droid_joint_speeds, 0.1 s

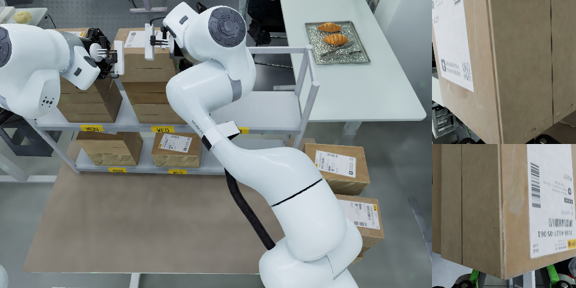R joints 2 11 31 -61 -5 120 -68, 651 -69 608, 64 42 -65, 72 -3 69, 56. L joints -35 3 11 -68 9 122 71, 650 122 614, 74 -21 -64, -65 2 -76, 0. Camera -7 -210 1118, 56 6 -82, 2 -100 -6

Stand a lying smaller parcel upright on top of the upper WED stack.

[-0.10, -0.10, -0.02, -0.12, 0.15, 0.03, -0.11, 0.32, 0.04, -0.07, 0.02, -0.10, -0.06, 0.03, 0.08, 1.00]
